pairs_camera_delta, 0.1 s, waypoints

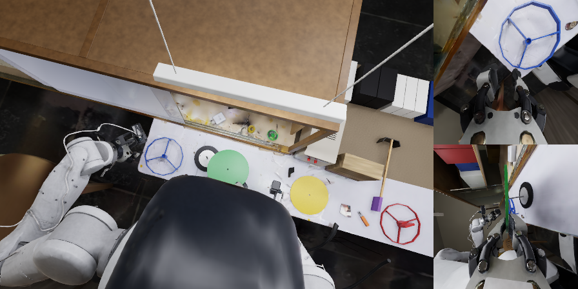R 80 151 899, -55 -74 39, 13 38 91, 5. L -316 17 942, 32 -8 94, 49 87 -10, 26. Camera 1027, 0 -18 -98

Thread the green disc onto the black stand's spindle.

R: position x=-48 y=-39 z=+8 rotation rx=+3.3 ry=-3.4 rz=-6.4 grip=-5 | L: position x=+47 y=+38 z=+39 rotation rx=-8.2 ry=-8.6 rz=+16.0 grip=-2
